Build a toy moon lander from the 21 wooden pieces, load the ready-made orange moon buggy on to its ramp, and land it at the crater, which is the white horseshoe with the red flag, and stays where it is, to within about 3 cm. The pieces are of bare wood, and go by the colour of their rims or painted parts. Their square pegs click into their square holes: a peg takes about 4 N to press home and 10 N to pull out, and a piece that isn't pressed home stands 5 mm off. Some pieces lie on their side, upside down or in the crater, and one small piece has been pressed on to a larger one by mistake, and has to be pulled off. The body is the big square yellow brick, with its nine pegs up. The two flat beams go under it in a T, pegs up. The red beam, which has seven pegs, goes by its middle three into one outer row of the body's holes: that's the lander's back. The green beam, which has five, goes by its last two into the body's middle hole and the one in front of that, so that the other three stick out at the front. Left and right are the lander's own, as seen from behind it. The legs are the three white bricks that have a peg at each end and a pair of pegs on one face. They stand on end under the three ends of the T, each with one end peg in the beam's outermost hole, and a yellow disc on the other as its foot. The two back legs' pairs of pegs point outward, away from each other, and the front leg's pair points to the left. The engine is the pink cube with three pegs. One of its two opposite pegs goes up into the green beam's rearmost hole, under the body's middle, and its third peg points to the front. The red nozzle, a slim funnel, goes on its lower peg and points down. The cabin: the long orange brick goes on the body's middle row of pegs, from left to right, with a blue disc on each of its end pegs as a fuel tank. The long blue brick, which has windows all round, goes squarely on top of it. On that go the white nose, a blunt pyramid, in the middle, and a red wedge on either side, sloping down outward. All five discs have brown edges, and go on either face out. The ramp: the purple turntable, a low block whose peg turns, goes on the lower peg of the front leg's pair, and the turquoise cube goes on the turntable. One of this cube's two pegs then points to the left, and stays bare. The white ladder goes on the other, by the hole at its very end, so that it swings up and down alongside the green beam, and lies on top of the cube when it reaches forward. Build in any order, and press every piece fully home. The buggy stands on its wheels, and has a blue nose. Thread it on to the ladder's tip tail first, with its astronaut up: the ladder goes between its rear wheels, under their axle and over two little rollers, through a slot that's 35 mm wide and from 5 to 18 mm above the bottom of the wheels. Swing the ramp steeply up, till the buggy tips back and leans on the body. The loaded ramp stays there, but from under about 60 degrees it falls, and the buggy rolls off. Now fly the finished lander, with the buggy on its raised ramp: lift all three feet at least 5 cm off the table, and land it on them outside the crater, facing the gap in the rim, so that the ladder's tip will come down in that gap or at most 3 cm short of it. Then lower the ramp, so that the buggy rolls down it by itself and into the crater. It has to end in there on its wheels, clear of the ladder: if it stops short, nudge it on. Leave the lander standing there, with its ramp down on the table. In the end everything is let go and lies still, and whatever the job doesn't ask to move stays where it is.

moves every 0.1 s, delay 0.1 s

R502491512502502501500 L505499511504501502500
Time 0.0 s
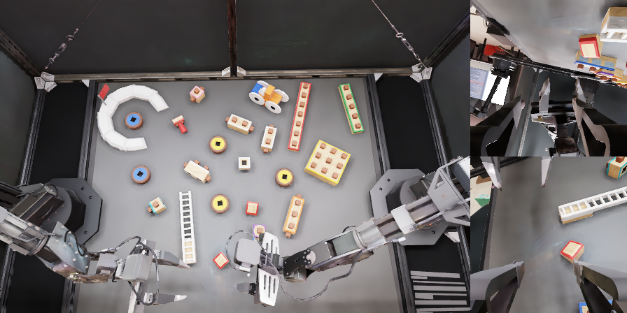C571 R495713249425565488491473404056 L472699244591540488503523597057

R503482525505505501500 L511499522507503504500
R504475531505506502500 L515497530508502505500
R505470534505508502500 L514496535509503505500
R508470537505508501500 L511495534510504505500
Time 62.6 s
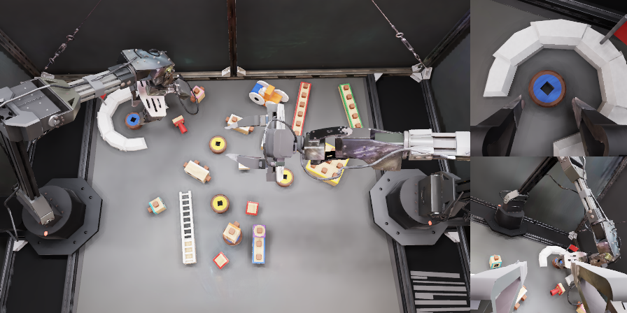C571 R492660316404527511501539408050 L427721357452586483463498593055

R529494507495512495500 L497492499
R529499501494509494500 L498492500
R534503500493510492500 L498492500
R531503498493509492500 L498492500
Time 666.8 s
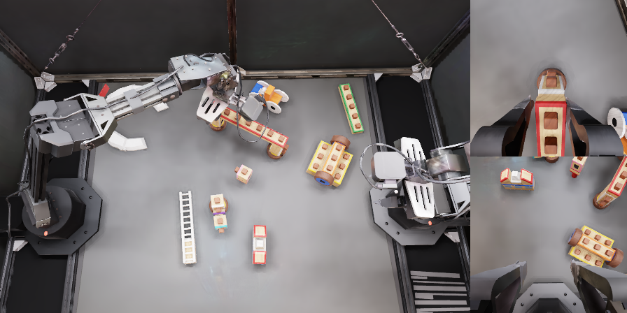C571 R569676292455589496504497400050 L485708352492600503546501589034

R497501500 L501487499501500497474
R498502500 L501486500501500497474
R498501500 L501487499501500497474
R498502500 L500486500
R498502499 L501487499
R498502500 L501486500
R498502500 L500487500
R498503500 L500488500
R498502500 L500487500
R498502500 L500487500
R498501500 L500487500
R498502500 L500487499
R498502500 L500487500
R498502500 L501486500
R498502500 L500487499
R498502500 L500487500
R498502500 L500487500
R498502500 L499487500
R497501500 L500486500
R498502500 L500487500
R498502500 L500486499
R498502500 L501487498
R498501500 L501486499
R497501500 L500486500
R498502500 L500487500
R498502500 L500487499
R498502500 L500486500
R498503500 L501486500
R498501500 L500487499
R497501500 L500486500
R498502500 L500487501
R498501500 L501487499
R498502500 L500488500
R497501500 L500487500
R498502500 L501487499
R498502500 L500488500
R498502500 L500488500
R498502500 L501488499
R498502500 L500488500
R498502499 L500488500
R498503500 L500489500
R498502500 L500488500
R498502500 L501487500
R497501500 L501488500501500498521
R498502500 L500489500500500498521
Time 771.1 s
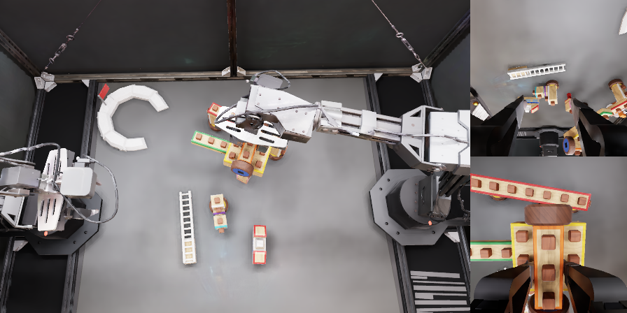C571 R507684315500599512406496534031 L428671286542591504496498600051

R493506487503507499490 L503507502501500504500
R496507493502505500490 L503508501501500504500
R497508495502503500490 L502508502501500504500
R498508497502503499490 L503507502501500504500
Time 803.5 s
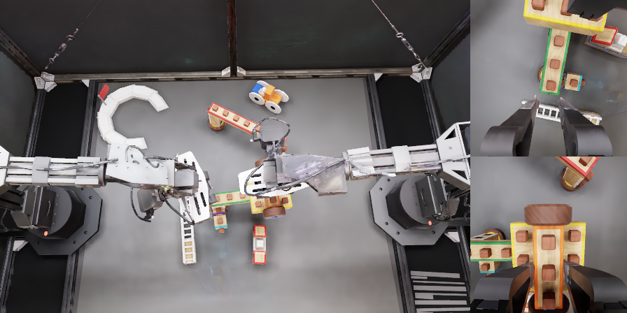C571 R520696296495598517401498486031 L483693290520598502528496404022

L505515503502507503500
L502516502502504503500
L501516502501504503500
L499517501501503503500
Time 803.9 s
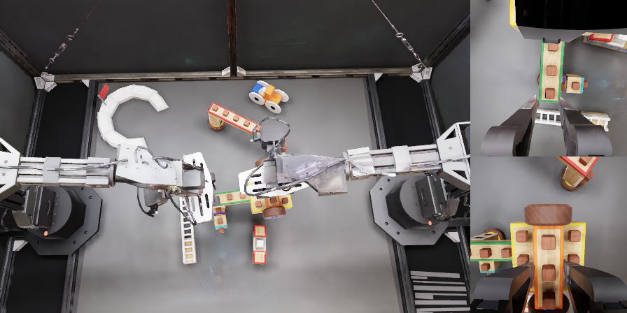C571 R520696295495599517401497486031 L484696290520598502520498402022

L498519502501503503500
L497520502501503504500
L496519502501503504500
L496517503501502504500
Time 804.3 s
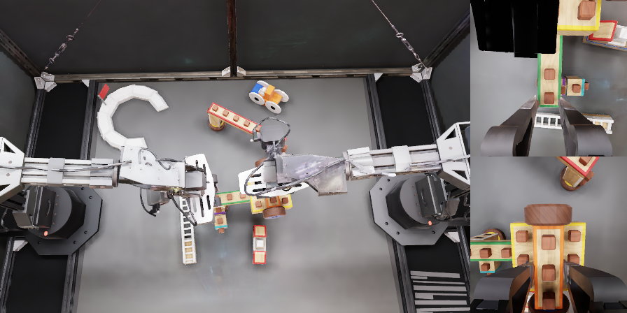C571 R520696295495599517401497486031 L485699290520598501516498401022

L495515503501501504500
L496512503501500504500
L496512501501501504500
L496511503501501504500
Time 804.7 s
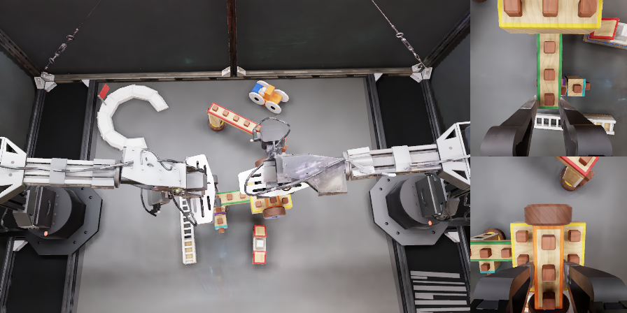C571 R520696295495599517401497486031 L485700290519598501515498401022

L497511502501500503500
L497510502
L496511502501501503500
L497509501
L496510501500500503500
L496509502501500503500
L496510502501500503500
L496510503501501503500
L496510502501501503500
L496510502501500503500
L496509503501500503500
L497509502501500503500
L496509502501501503500
L496509502500500503500
L496509502501501503500
L496511502501500503500
L496514502500500503500
L495516499501501504500
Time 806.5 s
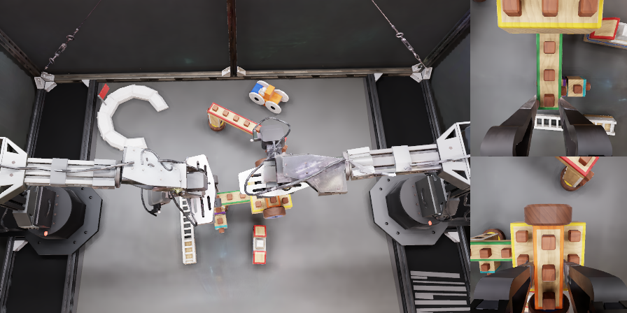C571 R520696296495599516401497486031 L485700290519598501515498401022

L496515497501502503500
L495517498501502503500
L495518498501502504500
R500502499 L492520498501501506500
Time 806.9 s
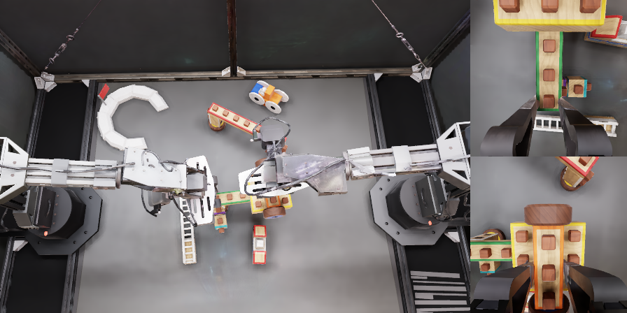C571 R520696296495599516401497486031 L485702290519598501515498401022

R501503501500501499490 L488522497500501508500
R501504500 L486523499500500508500
R501505499 L484525502500500509500
R500505500 L484524501500500509500
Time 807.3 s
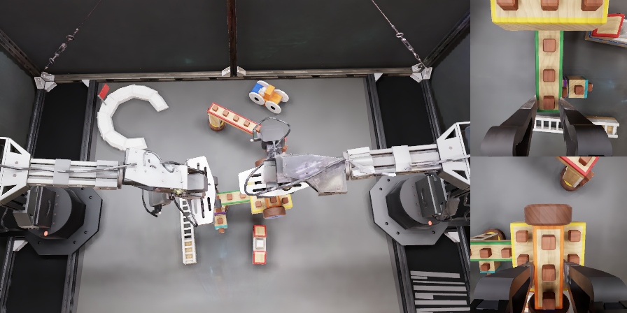C571 R520696296495599516401497486031 L485703290519598501515498401022

R501505500 L484524501500500509500
R502504500 L484524501500500509500
R502504501 L485523501500500509500
R501504500 L486523501500500509500
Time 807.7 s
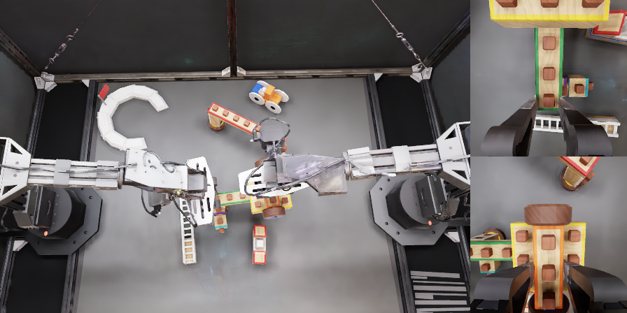C571 R520696296495599516401497486031 L484704290518598501515498401022

R501503500 L486522501500500508500
R502504500 L489516501501500506500
R500504500 L493512500501501505500
R501505500 L495509500501501504500
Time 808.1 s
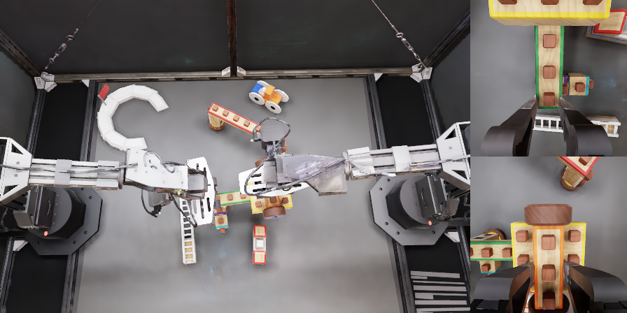C571 R520696296495599516401497486031 L484704290518598501516498401022

R501504500 L495508498501502503500
R501503500 L497506499
R501503500 L497506500
R500503501 L499504499501501501500
R499502500 L501502499501501500500
R499503500 L502500500501501499500
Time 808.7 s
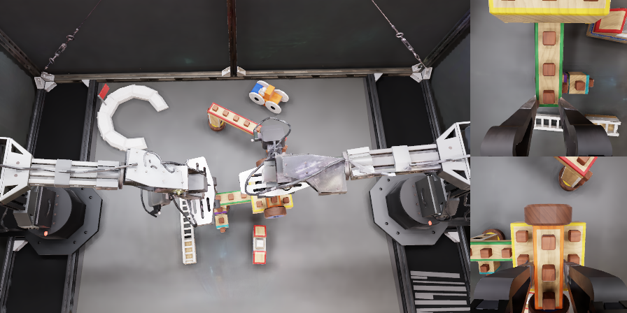C571 R520697296496599516401498486031 L484704290517599501515498401022

R499503500
R499503499 L501502499
R499503499 L500503499
R499503499 L499503499
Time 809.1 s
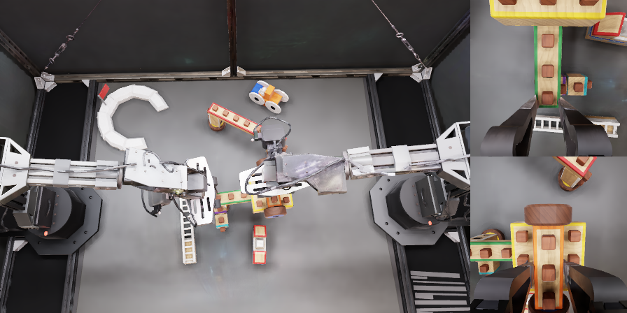C571 R520697296496599516401498486031 L484703290519598501515498401022

R499504499 L499503499
R498503499 L499503500
R499503499 L499504500
R499503499 L499503499
R499502499 L499503499
R499504499 L499503498
R499503499 L500503499
R499503498 L500502499
R499503499 L499503499
R499502498 L499504499
R499503499 L499504499
R499502499 L500502499
R499503498 L499503499
R499503499 L499504499
R499503499 L500503499
R499503499 L499504500
R499502499 L500503500
R499502499 L501492499
R498502498 L502482500
R499503499 L500475498500497499500
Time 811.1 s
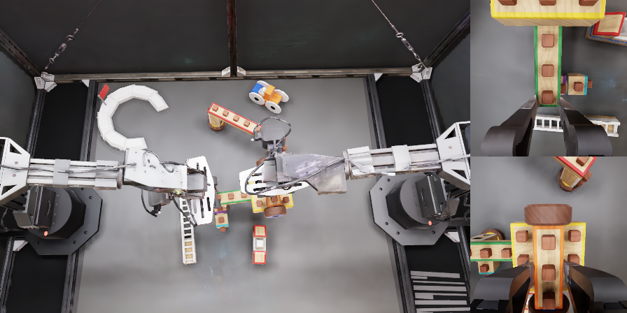C571 R520697296496599516401498487031 L484702290518598502515499401022

R499503499 L498472498499494498500
R497493502 L494476497498489498500
R496483504499498500490 L489484498497485499500
R488482510499492500490 L487487499497483499500
